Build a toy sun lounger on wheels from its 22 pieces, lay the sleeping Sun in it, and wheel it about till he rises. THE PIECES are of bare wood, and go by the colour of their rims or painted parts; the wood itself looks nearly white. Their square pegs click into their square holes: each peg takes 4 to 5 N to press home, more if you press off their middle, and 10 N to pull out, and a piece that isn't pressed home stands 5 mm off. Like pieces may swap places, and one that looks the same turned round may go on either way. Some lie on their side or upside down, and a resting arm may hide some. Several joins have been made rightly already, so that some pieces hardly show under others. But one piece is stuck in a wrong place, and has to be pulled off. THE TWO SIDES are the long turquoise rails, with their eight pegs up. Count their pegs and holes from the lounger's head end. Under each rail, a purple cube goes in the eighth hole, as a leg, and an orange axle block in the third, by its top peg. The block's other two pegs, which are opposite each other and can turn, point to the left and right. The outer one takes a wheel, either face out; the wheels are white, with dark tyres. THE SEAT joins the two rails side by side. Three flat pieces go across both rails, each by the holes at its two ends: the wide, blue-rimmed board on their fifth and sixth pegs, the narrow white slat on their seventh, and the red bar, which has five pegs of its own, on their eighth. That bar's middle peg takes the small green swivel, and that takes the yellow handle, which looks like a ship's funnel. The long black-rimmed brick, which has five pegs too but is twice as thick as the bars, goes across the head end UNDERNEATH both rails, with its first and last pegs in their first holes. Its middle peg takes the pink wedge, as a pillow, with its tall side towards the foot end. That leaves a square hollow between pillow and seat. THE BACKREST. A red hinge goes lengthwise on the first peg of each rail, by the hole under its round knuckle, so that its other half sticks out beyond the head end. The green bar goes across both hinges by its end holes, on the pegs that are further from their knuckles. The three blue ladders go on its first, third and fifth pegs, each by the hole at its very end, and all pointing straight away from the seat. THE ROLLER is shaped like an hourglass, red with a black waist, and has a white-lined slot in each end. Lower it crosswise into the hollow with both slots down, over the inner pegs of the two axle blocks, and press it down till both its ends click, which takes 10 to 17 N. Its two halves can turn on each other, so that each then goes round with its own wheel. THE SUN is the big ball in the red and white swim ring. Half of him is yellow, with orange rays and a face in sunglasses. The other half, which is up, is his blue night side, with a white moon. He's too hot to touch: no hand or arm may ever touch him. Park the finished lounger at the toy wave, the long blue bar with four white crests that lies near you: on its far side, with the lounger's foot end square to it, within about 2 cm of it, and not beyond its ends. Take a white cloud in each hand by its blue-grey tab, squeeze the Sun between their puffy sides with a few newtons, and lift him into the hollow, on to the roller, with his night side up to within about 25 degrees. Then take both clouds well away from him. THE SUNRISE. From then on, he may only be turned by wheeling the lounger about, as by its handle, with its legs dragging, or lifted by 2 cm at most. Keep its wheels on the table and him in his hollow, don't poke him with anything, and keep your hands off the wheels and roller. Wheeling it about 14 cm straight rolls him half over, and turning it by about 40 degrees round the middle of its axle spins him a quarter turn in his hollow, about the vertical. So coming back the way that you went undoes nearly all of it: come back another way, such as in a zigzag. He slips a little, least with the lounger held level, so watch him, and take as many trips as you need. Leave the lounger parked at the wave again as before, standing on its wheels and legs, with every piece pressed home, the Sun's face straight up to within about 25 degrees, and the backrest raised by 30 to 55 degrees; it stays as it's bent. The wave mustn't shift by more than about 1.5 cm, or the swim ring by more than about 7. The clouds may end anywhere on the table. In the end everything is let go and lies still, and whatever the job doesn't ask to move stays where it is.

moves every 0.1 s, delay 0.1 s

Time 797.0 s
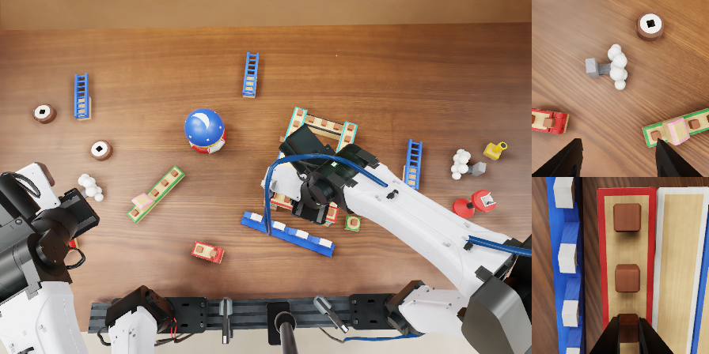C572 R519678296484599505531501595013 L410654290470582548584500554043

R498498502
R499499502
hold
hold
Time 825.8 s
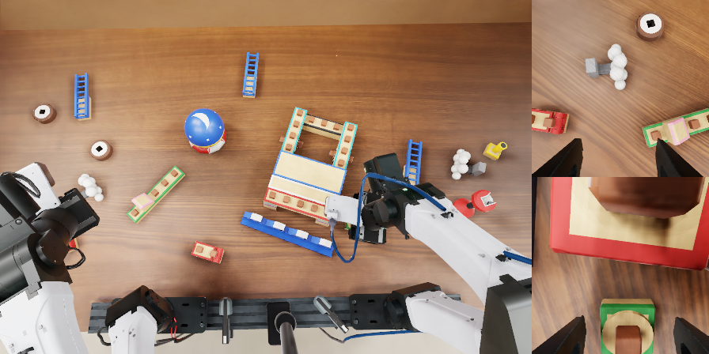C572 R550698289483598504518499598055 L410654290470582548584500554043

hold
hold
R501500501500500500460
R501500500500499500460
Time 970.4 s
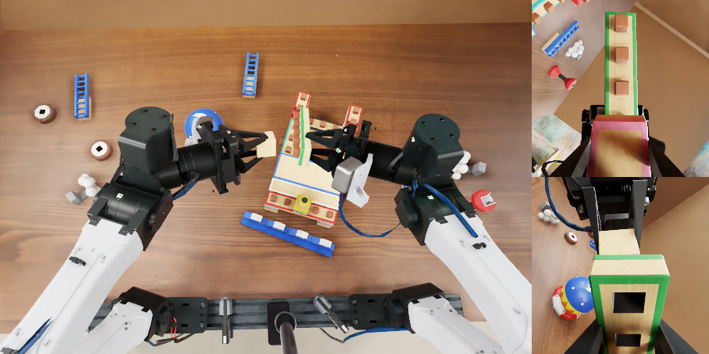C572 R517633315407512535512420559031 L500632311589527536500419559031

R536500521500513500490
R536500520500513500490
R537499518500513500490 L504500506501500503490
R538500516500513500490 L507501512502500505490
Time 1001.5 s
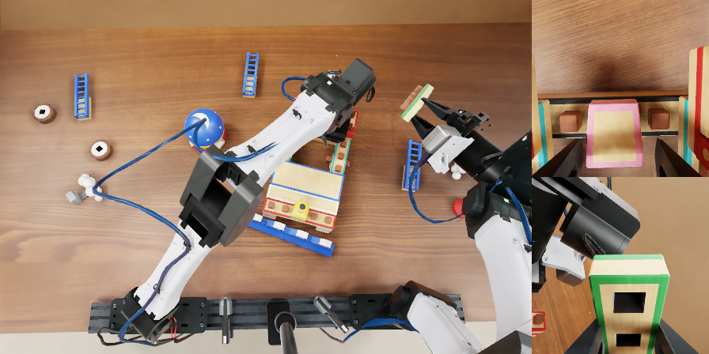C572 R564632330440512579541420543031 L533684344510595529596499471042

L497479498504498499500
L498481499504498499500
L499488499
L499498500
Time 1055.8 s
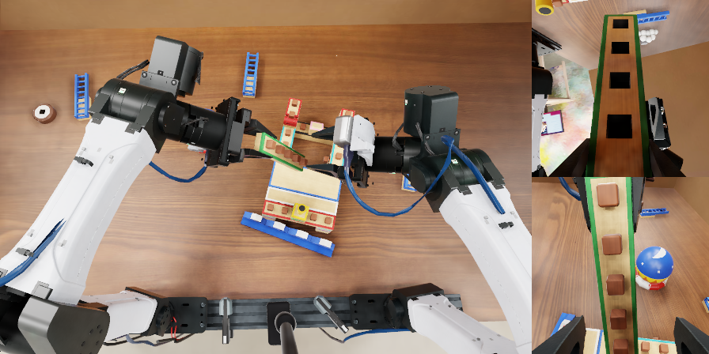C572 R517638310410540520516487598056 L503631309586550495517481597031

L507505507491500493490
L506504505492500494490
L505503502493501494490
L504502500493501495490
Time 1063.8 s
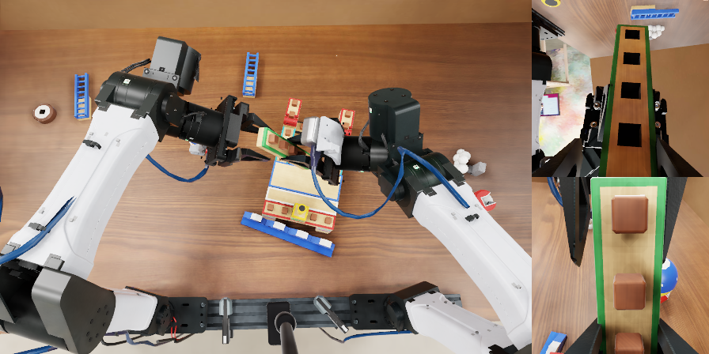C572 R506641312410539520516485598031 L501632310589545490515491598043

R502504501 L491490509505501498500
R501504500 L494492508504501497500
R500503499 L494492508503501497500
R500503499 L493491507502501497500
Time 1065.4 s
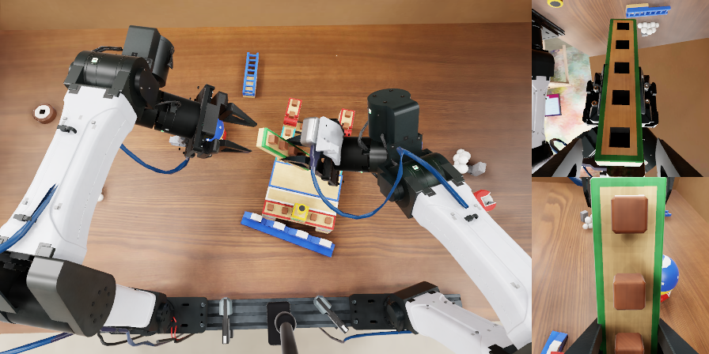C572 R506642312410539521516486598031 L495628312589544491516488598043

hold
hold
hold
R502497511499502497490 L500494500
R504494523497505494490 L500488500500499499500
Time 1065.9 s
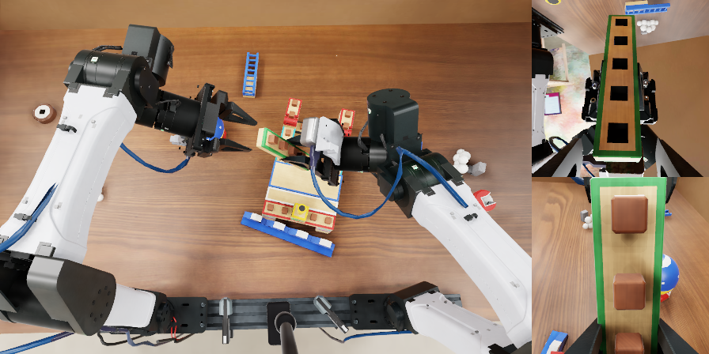C572 R506643312411540520516487598031 L495627312589544491516487598043

R505488538498507489490 L501481500
R507481549502509486490 L501476499500500500500
R507482542505507488490 L501479499
R511489542505507486490 L504491499502503503500
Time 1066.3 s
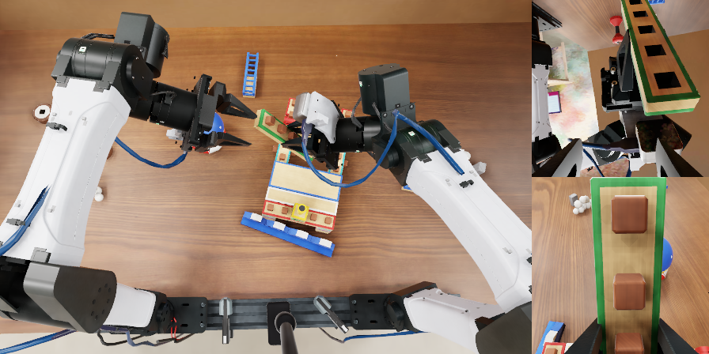C572 R507643321417552520521496598031 L495621312590543492516486598043

R514494544502507484490 L506502498504505506500
R511493537504505488490 L504505499504504506500
R514496537504505486490 L506516498508507509500
R517499536502505483490 L507525497510509512500
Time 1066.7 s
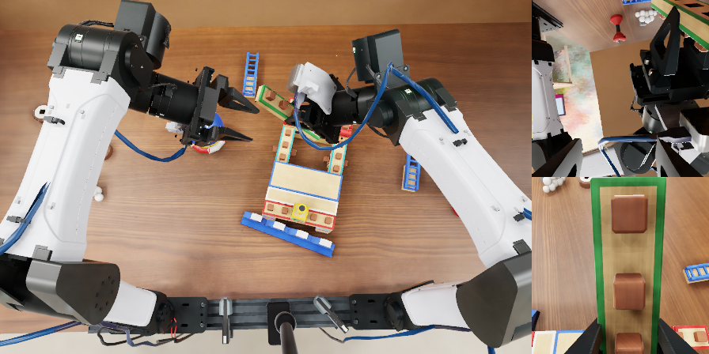C572 R510644331427565523527496596031 L496619313589545491519484597043

R520503542501504480490 L509534496513512514500
R524508542501504478490 L509540496515513516500
R526512538500503478490 L507545495515514517500
R528514536500502478490 L506548494514515518500
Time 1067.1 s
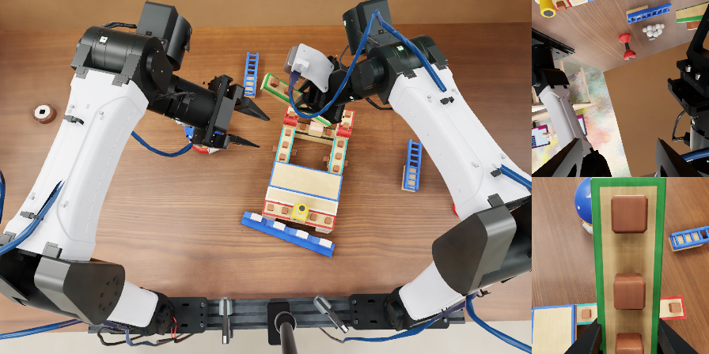C572 R515648341442579519530499595031 L499625312582555488531473591043

R530517532500500478490 L504548495514515518500
R532519529499499477490 L503548495515516518500
R533522524498498477490 L502547494515516518500
R533523522498497478490 L502546494515517518500
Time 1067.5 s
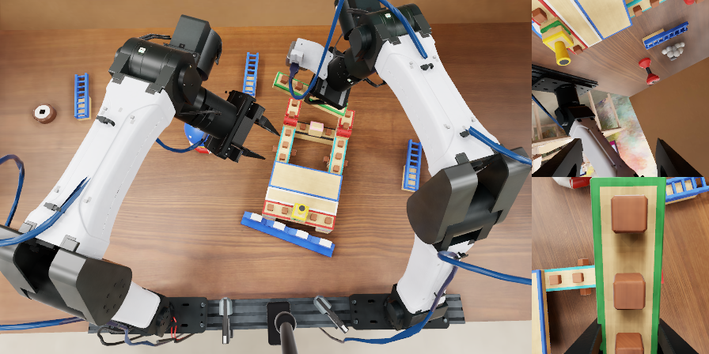C572 R523656348462592513531500595031 L502636311572568486549465580043

R531524517498496480490 L500545494515517517500
R529523514498496483490 L499544494515517517500
R522518511500496487490 L498543494515518517500
R517514509501497491490 L498542494515518518500
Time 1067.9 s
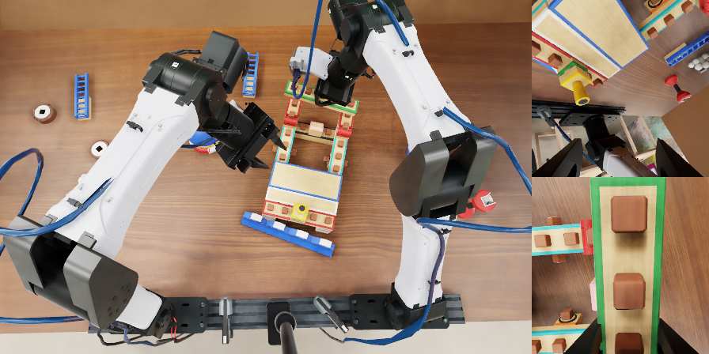C572 R531666352479598505529501596031 L505646309561578486566460564043

R511505506502497495490 L497542495515518518500
R508501504502498497490 L495541495515518518500
R507501504501498498490 L494539496515518518500
R506501502 L494538495515519518500
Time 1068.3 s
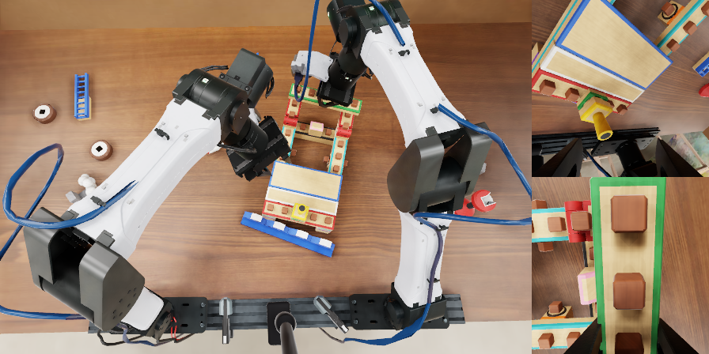C572 R533668353484598506528499596031 L507655308548587488581461544043

R506501502 L494537496515519518500
R506501502 L493536496515519518500
R505501502 L492535496515519518460
R503500501 L491533496515520518460
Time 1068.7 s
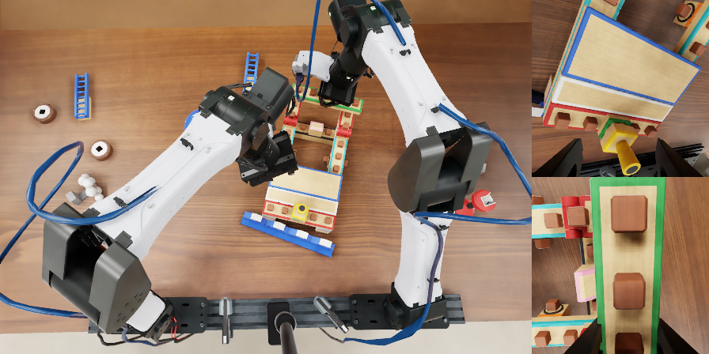C572 R534669354484599506527499596031 L508663307536593494591466522031

R501498502 L490532497515520518481
R499497502 L490530498515519518500
R499497501 L489524498511514515500
R499498501 L489522498510513515500
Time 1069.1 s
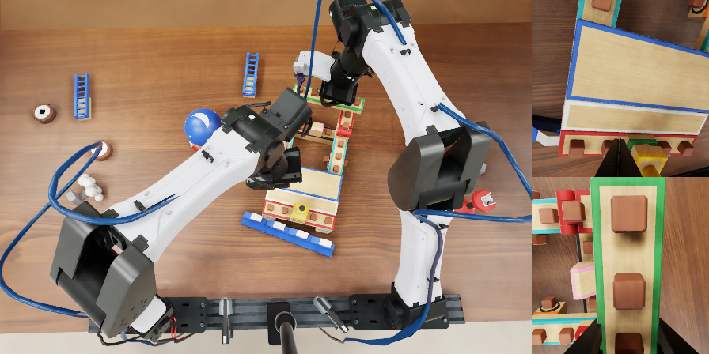C572 R534669354485599506526498597031 L509670306525597500597475500000

L490521499510512514500
L491520498510512514500
L490520498510512513500
L490518499510512513500
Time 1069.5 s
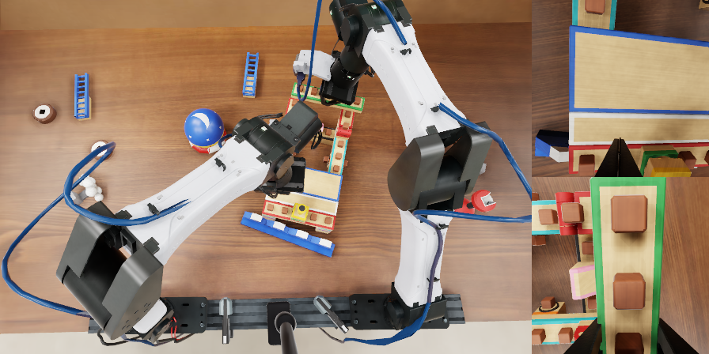C572 R534668354485599506526498596031 L509674305518598506598483486000

L490517498509511513500
L491516498509510512500
L490516499508510512500
L489513499506507511500
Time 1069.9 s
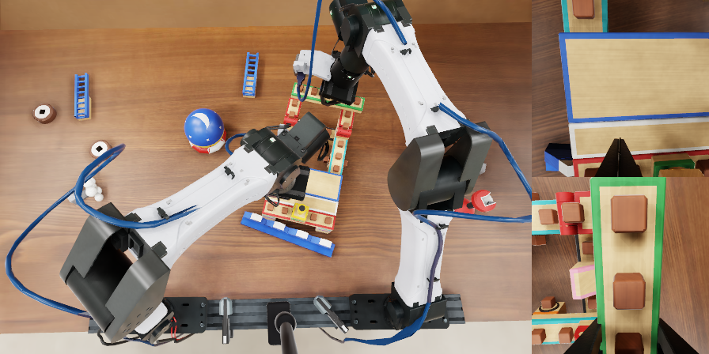C572 R534668354485599506526498596031 L509676305513598512596491475000

L490511500505504509500
L491509500504502507500
L491509499503501506500
L491509498503501506500
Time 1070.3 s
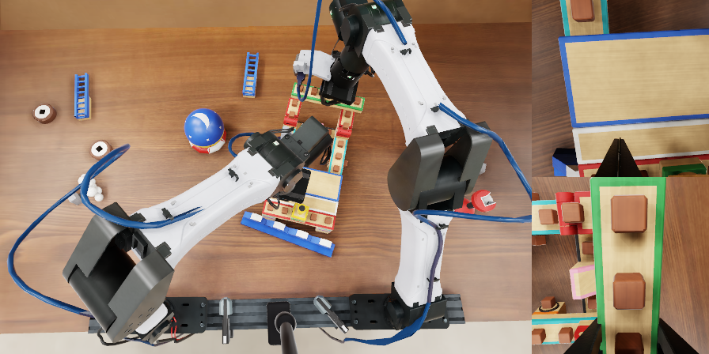C572 R534668354485599506526498596031 L509677305510599514596494471000

L491509498503501506500
L493506499502501505500
L496502501502500503500
L498501501
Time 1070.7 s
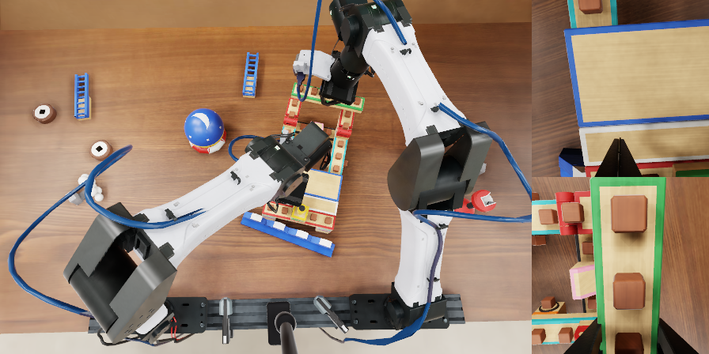C572 R534668354485599506526498596031 L507679305506599515595499470000

hold
hold
hold
hold
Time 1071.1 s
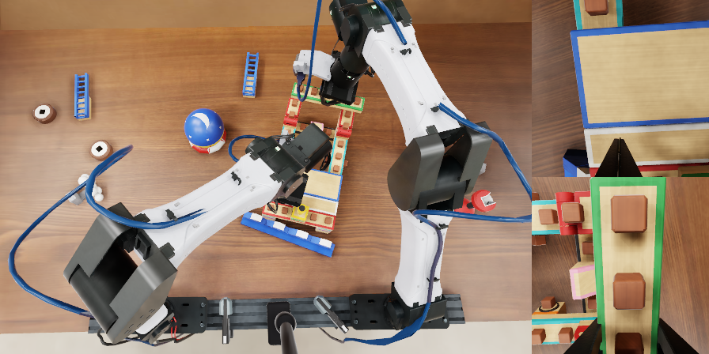C572 R534668354485599506526498596031 L506679305505599517595501470000

R497505499
R495509498500498500490
R496510496
R497514495
R497514494
R497514494
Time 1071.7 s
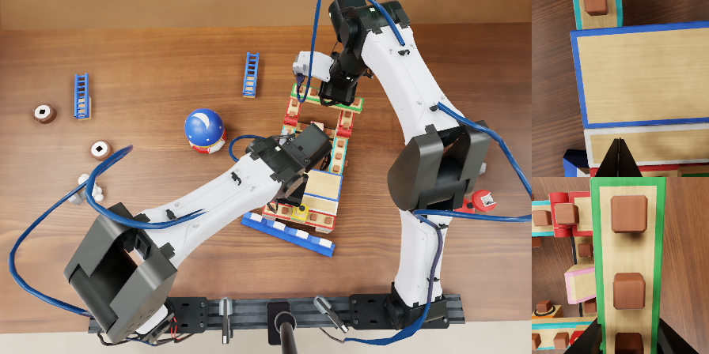C572 R534670355485599507526497596031 L506679305505599517595501470000

R497512493
R496511494498498500490
R495510494
R496509494
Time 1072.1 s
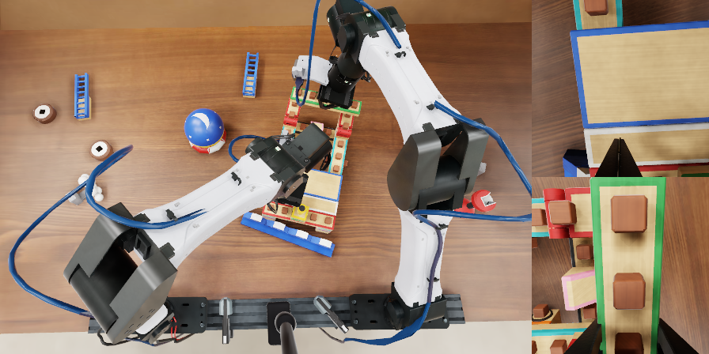C572 R534673355485599506526498597031 L506679305505599517595501470000

R496509493
R497507493
R497506494
R496505495
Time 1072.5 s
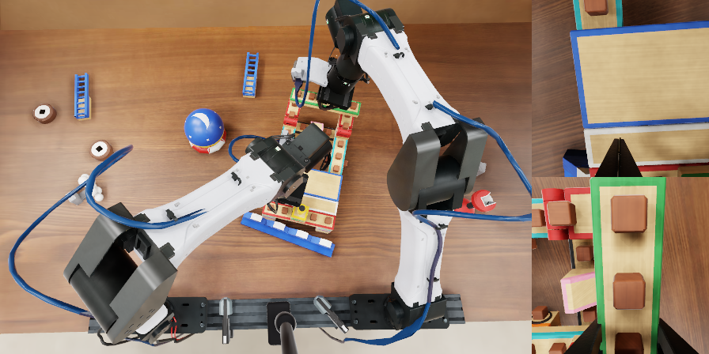C572 R534674355485599506526498597031 L506679305505599517595501470000

R496505494
R497503495
R498501497
R500498499
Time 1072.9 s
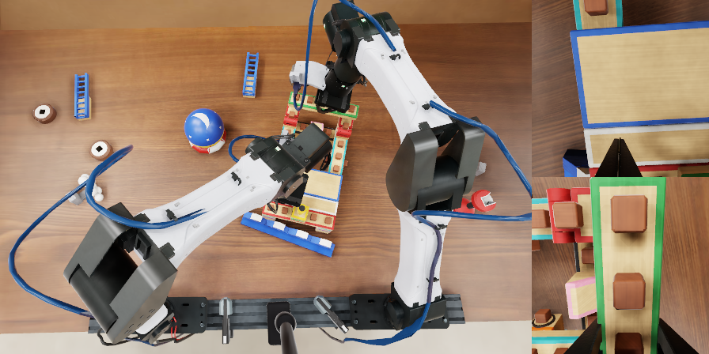C572 R533676353485599504525500597031 L506679305505599517595501470000

R500498499
R500498499
R501498500
R501497500
R501497499
R501497500
R501497500
R501498500
R501497501
R501496500502499500490
R501496501
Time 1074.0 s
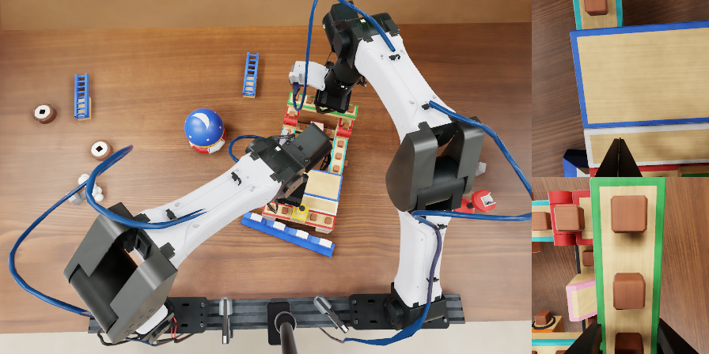C572 R533676353484599504525500597031 L506679305505599517595501470000

R500496500
R500497502
R500497502
R500497502
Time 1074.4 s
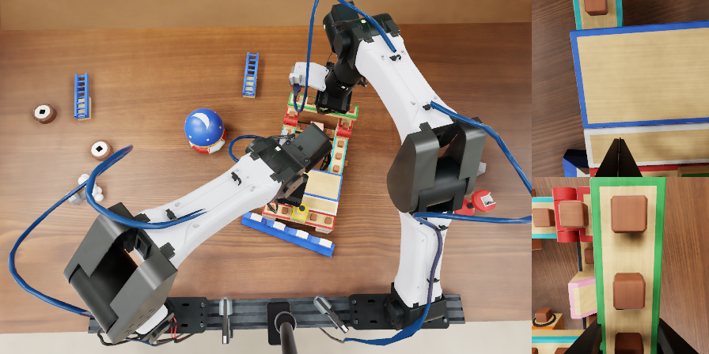C572 R533676353485599504523499597031 L506679305505599517595501470000

R500497502
R500497502
R500497501
R500497501
R500497501
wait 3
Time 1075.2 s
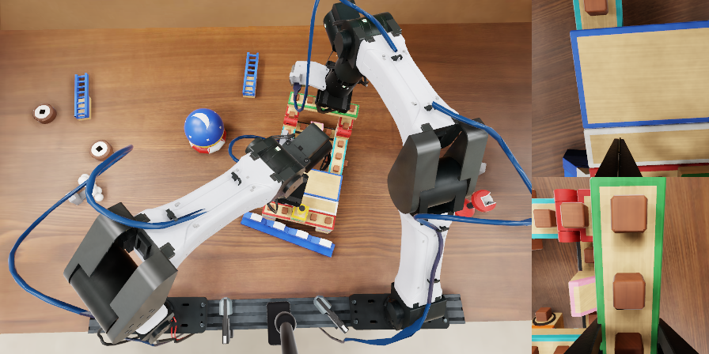C572 R533675353484599505523498597031 L506679305505599517595501470000

hold
R500501501
R499502502
R499502502
R499502502
R499502502
R499502502
R499502502
R499502502
R499502502
R499502502
R499501502
R499501502
R500502501
R500504500
R500504499
R500504499
R500506499498500499490
R500507498
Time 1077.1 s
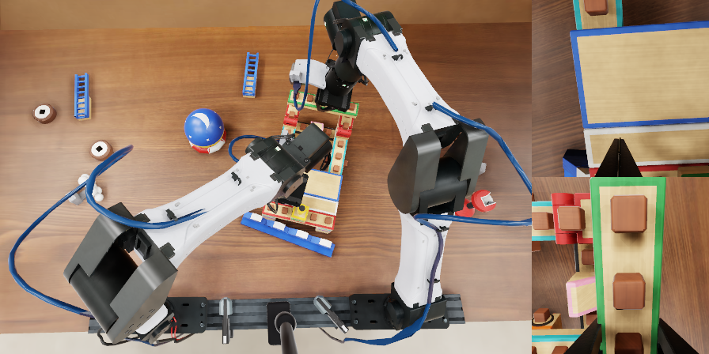C572 R533674354484599506523498597031 L506679305505599517595501470000

R500506499
R500503498
R500502498
R500502498
R500502498
R500502498
R500502498
R500502498
R500502498
R500502498
R500502499
R501502499
R501502499
R501501499
hold
R502502499
R504502499
R504503499499501500490
R503504499
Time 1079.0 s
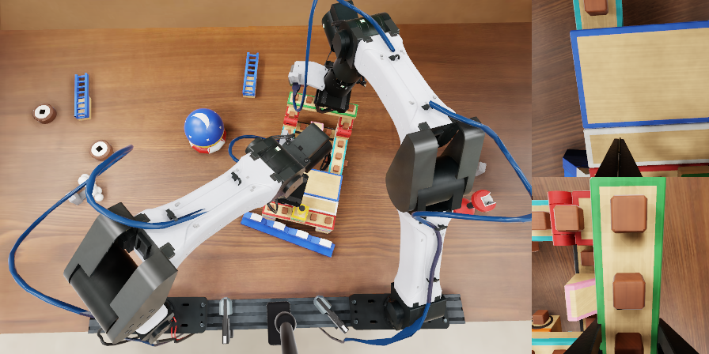C572 R532676354485599505523498597031 L506679305505599517595501470000

R502504499
R502505498498500500490
R502504498
R501503498
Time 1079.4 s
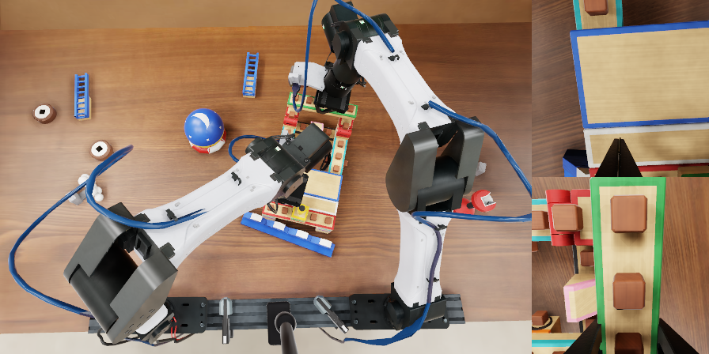C572 R533677354485599505523499597031 L506679305505599517595501470000

hold
hold
hold
L499503500
L499507501
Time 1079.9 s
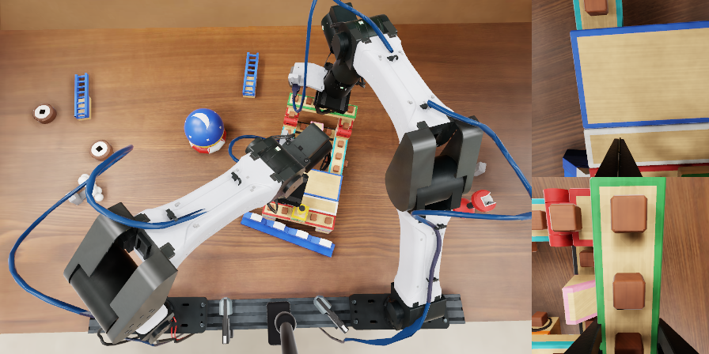C572 R533677354485599505524499597031 L506680305505598517595501470000

L498509501
L498510500
L498508500
L497508499499500501500
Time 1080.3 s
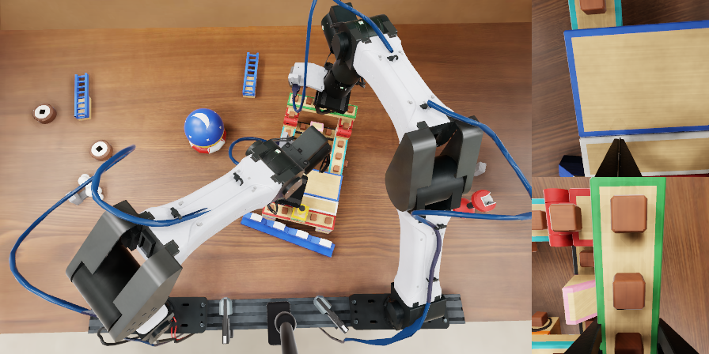C572 R533677354485599505524499597031 L507682305505598517595500470000

L496508498498500501500
L496509498
L496509498
L496509497
L496509497
L496509497
L496509497
L496509497
L496509498
L496509498
L496509497
L496509497
L496509497
L496509497
L496509498
R501503501501500500490 L496509498
R502506501503501501490 L496509497
R502509500502501500490 L496509497
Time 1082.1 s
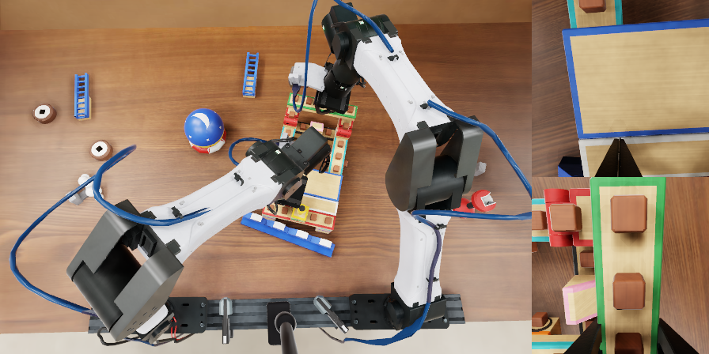C572 R533677354484599505524499597031 L507682305505598517595500470000

R503510497 L496509497
R503513497499501498490 L496509498
R503513497 L496509498
R503513497 L496509497
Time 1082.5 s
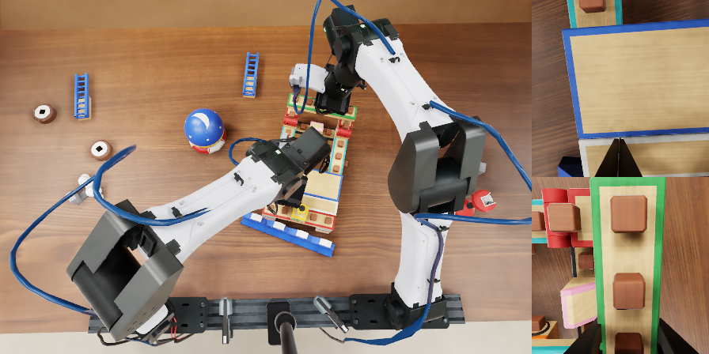C572 R532678354483598506524498597031 L507682305505598517595500470000

R503512497 L496509497
R503512497 L496509497
R503512497 L496509498
R503512497 L496509497
R503510497 L496509498
R503510497498501498490 L496509497
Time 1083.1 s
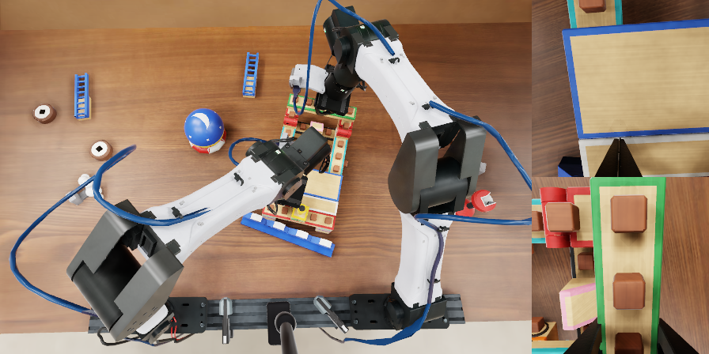C572 R533679354483598506524498597031 L507682305505598517595500470000

R503510497 L496509497
R503510497 L496509497
R503510497 L496509498
R503510497 L496509498
R503510497 L496509497
R503510497 L496509497
R503510497 L496509497
R503510497 L496509498
R502505498499501498490 L496509498
R501499499500500498490 L496509497
R501499500501500499518 L496509497
R501499501501501499518 L496509497
R501499500501501499515 L496509497
R501498502 L496509497
R500498502 L496509498
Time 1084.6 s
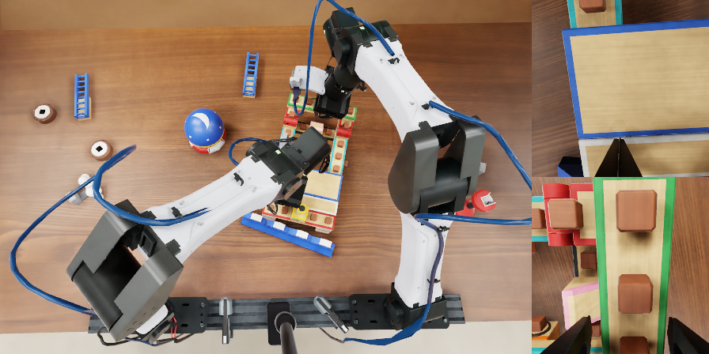C572 R533679353483598505524499597048 L507682305505598517595500470000

R500496503 L496509498
R500496503 L496509497
R500496503 L496509497
R500496503 L496509497
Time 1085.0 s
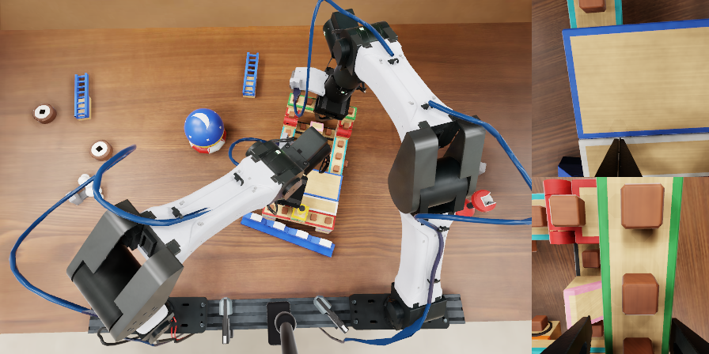C572 R533680353484599504524500597048 L507682305505598517595500470000

R500496503 L496509498
R500496502 L496509497
R500496502 L496509497
R499496501 L496509497
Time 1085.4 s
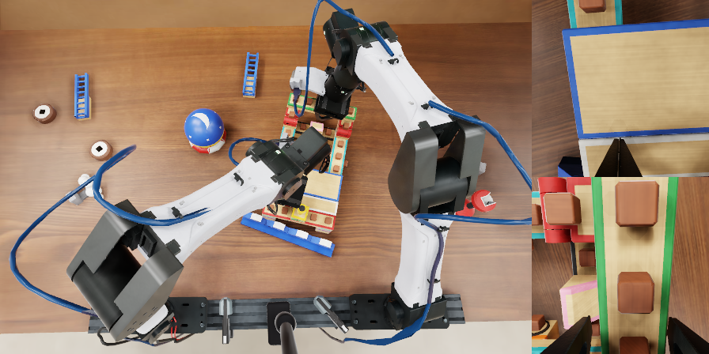C572 R533680353484599505524499597048 L507682305505598517595500470000

R499496501 L496509497
R500496501 L496509498
R500496501 L496509498
R500496501 L496509497
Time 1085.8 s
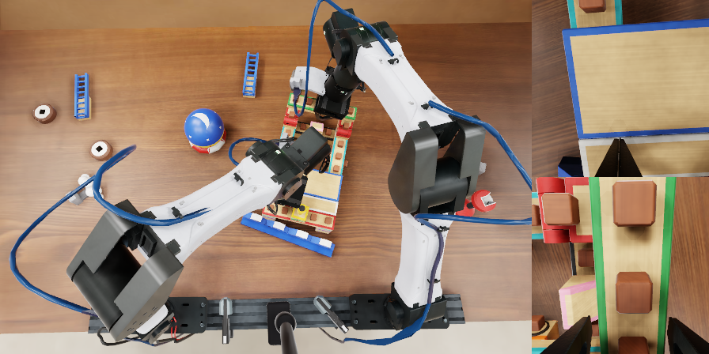C572 R533680353484599505524499597048 L507682305505598517595500470000

R499496501 L496509497
R499496501 L496509497
R500496501 L496509497
R500497501 L496509498
R500497501 L496509498
R499497501 L496509497
L496509497
L496509498
L496509498
R500493500 L496509497
R500487500502500500500 L496509497
R501477501 L496509497
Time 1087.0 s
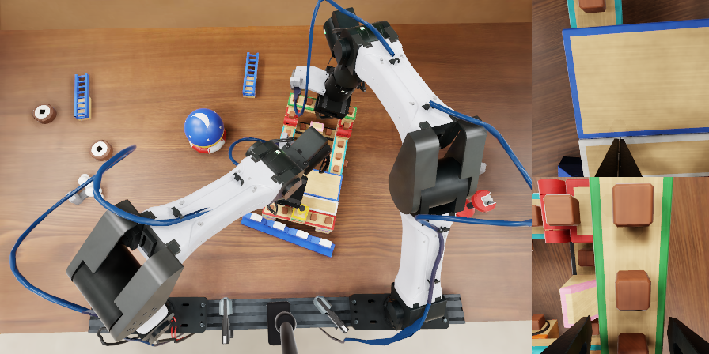C572 R533679353484599506524498597048 L507682305505598517595500470000

R503468501 L496509497
R497467503502501501500 L496509497
R490469504502503503500 L496509498
R480480506502507506500 L496509498
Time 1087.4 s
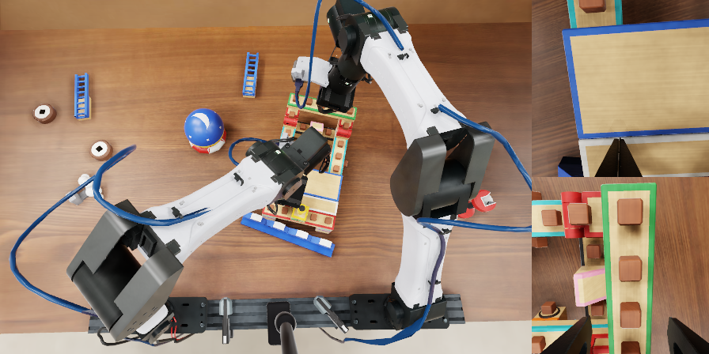C572 R533670353484598508525497597048 L507682305505598517595500470000

R473492507502510508500 L496509498
R475501502499508507500 L496509497
R475502502499508508500 L496509497
R478502502498508508500 L496509497
